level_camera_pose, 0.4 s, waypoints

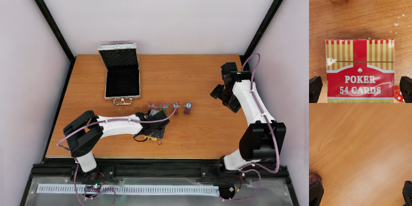R 323 797 466, 17 97 16, 71 0 -70, 89. L -34 925 388, 6 93 37, 97 3 -23, 88. Camera 965, -2 86 51, 100 2 0
R581699367517597516571500430089 L492731347506593537597503477088

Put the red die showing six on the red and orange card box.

L495719340499593538600502499066
